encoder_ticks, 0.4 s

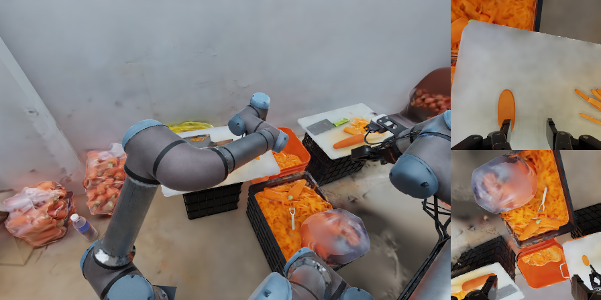R joints 44 -127 112 -94 -69 -40, 374 -362 786, 47 3 -88, 1 100 4, 88. L joints 51 -53 74 -112 -87 -66, 662 -40 488, 7 2 -100, -46 89 -1, 46. Camera -112 73 1326, 67 1 -74, 5 -100 3
2553,607,3318,983,1258,1587,88,2632,1444,2884,772,1057,1300,46

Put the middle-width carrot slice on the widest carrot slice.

2553,607,3318,983,1258,1587,88,2613,1484,2821,798,1058,1281,46
